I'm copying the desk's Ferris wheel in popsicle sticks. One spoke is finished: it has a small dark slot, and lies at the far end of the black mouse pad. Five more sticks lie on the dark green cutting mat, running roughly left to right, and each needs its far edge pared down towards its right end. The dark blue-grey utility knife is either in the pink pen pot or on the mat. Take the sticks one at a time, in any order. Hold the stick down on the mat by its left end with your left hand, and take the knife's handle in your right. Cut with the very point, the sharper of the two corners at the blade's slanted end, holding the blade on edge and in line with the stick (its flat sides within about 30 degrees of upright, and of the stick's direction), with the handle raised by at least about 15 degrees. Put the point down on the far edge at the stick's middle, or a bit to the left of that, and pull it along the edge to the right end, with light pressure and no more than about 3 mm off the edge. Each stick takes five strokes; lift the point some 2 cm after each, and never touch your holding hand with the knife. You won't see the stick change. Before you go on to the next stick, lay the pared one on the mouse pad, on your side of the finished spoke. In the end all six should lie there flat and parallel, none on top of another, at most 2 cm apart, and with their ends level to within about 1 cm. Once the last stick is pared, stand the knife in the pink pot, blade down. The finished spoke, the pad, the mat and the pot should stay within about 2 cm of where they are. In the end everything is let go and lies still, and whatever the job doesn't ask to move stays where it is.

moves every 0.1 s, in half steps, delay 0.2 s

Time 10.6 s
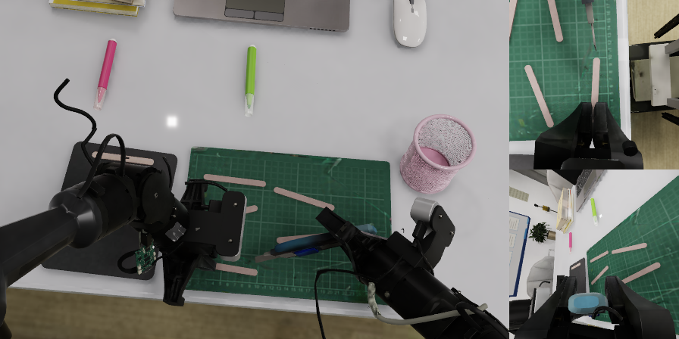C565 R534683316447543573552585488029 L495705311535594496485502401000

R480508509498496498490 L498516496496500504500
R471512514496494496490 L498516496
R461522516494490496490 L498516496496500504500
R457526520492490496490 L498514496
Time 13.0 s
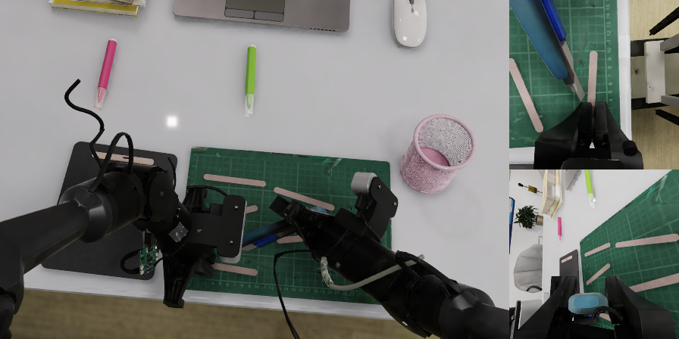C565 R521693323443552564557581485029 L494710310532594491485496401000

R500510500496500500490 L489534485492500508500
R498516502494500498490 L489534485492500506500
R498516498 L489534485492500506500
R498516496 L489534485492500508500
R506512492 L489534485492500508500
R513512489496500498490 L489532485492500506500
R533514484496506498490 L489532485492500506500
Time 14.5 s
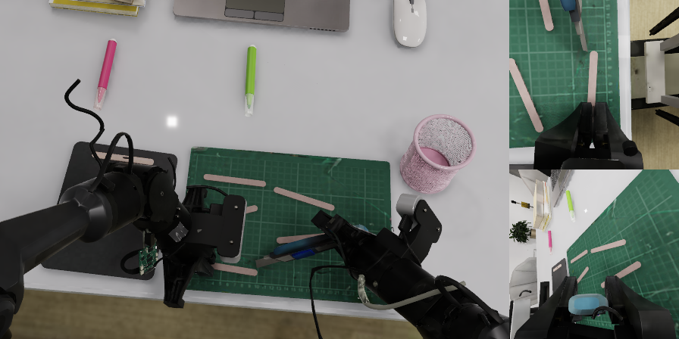C565 R535694318452554569555580476029 L494710310532594491485496401000

R464452504514488505490 L489534485492500508500
R433476517508482504490 L487534485492500508500
R409494531502478502490 L489534485492500506500
R422522532494482498490 L489532485492500506500
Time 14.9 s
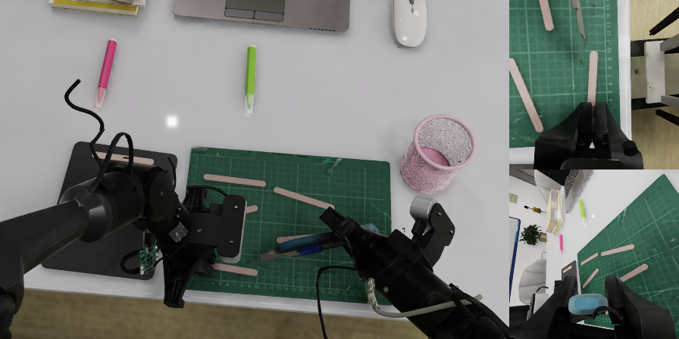C565 R534686318449547572553583483029 L494710310532594491485496401000

R441540527490488497490 L489534485492500508500
R467542518490494497490 L489534485492500508500
R481536511492496496490 L489534485492500506500
R488524509494498498490 L489534485492500506500
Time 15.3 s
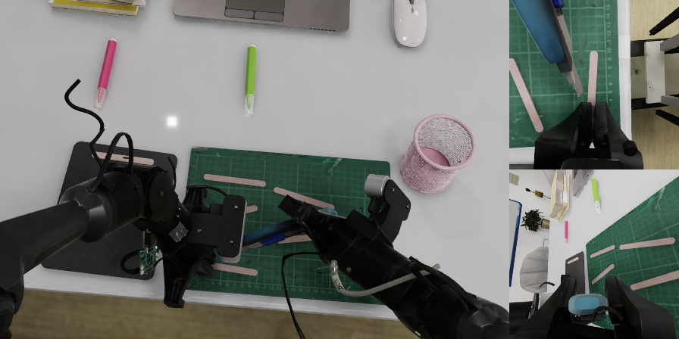C565 R523689322443549566556582487029 L494710310532594491485496401000

R490516507 L489534485492500508500
R492510504 L489534485492500508500
R494506504 L489532485492500506500
R496502504 L489532485492500506500
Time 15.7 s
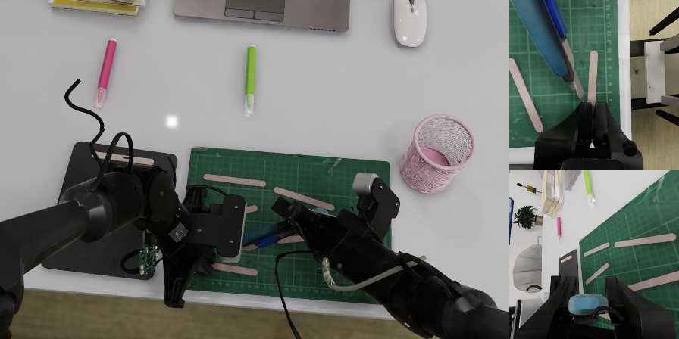C565 R521693323443553563557581485029 L494710310532594491485496401000

R496500504 L489534485492500506500
R494500504 L489534485492500508500
R494500504 L489534485492500508500
R496500504 L489534485492500506500
L489534485492500506500
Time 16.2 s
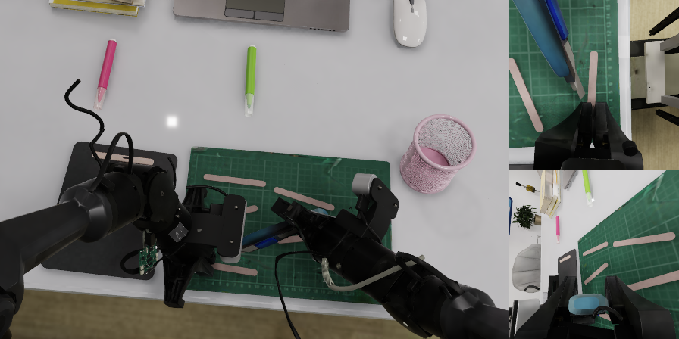C565 R521693323443553563557580484029 L494710310532594491485496401000

L489534485492500508500
L489534485492500508500
L489534485492500506500
R500500498 L489534485492500506500
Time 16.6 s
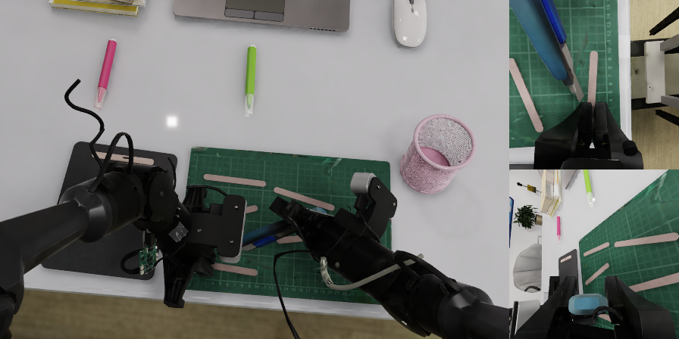C565 R521693323443552563557581485029 L494710310532594491485496401000

R500500496 L487534485492500508500
L489534485492500508500
L489534485492500506500
R502506498498500498490 L489534485492500506500
R502512498496500498490 L489534485492502508500
R502512496 L489534485492500508500
R500512492496498498490 L489534485492500506500
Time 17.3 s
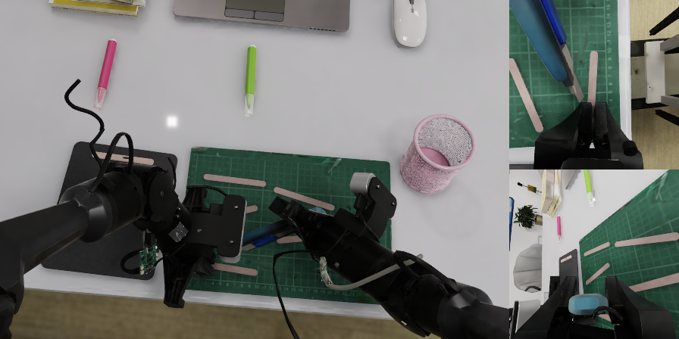C565 R521693323443552563557581485029 L494710310532594491485496401000

R507508490496500498490 L489534485492500506500
R517508485 L489534485492500508500
R537510480494506496490 L489534485492500508500
R555512475494512496490 L489532485492500506500
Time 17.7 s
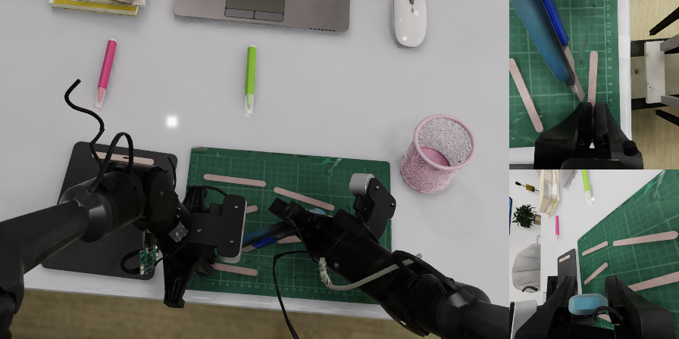C565 R521694323443553563557581484029 L494710310532594491485496401000

R567512475494516496490 L489534485492500506500
R569512472494516494490 L487534485492502508500
R569512474496516496490 L487532485492500508500
R567512477496518496490 L489534485492500506500
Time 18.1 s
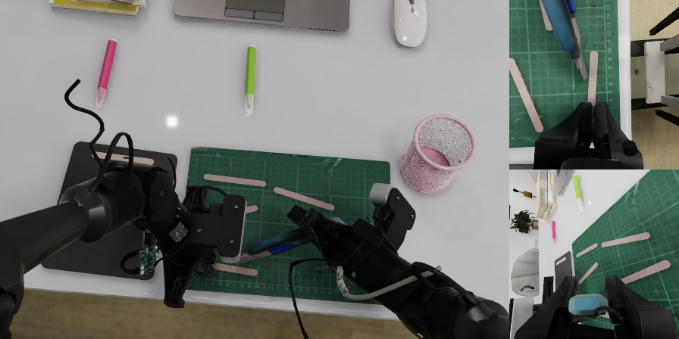C565 R528694320446554565556580480029 L494710310532594491485496401000

R551492479502512498490 L489534485492500506500
R535470482510508501490 L489534485492502508500
R498456492514498503490 L487534485492500508500
R468454500514490505490 L489534485492500506500
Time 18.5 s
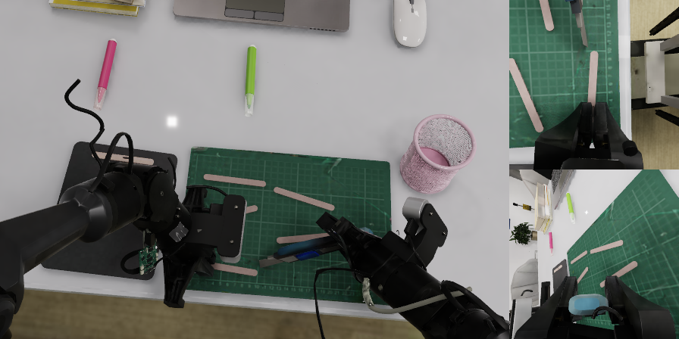C565 R536692318452552570554581477029 L494710310532594491485496401000

R437478513506482502490 L489534485492500506500
R415496528500478500490 L489534485492502508500
R427524528494482496490 L489534485492500508500
R445544521488488493490 L489532485492500506500
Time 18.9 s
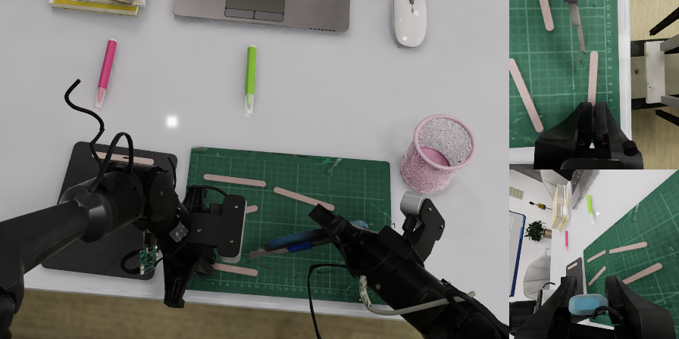C565 R530685319446545571553584486029 L494710310532594491485496401000

R469544512488494493490 L489532485492500506500
R482534507492496494490 L487534485492502508500
R494526502494498494490 L487534485492500508500
R498520502494500496490 L489532485492500506500
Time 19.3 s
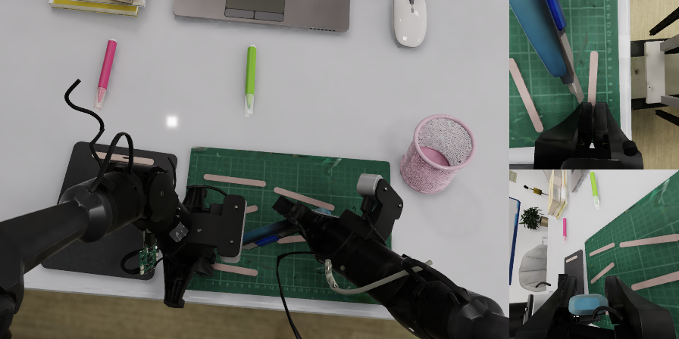C565 R521690322442550564555582487029 L494710310532594491485496401000

R500512502 L489534485492500506500
R500508500 L489534485492502508500
R500506500 L487534485492500508500
R500504500 L489534485492500506500
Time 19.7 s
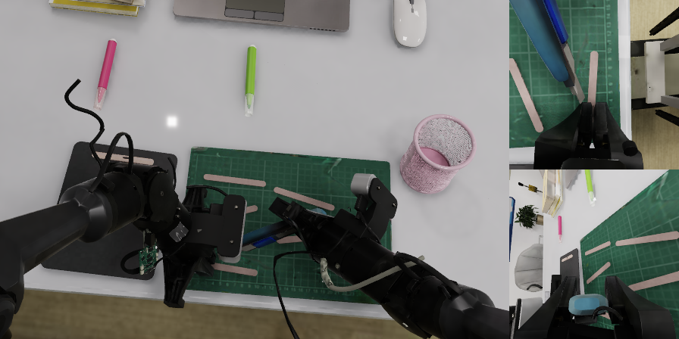C565 R521693323442552563556581485029 L494710310532594491485496401000

R502504500 L489534485492502506500
R502504500 L487534485492502508500
R502504498 L489534485492500508500
R502504498 L489534485492500506500
L489532485492500506500
L487534485492502508500
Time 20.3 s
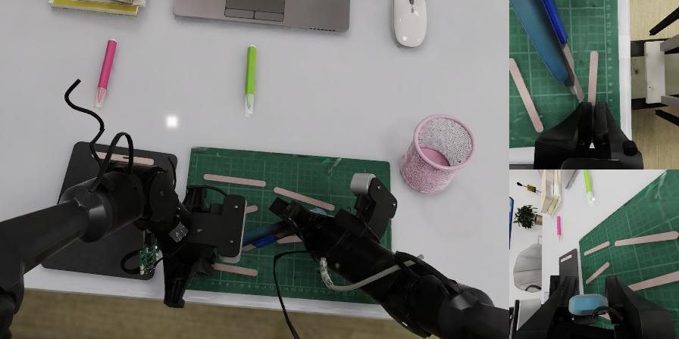C565 R521693323443552563557581484029 L494710310532594491485496401000

L487534485492500508500
R500506500 L489532485492500506500
R498512498498498498490 L489534485492500506500
R498510496 L489534485492502508500
R500506494 L487534485492500508500
R507506490498500498490 L487534485492500506500
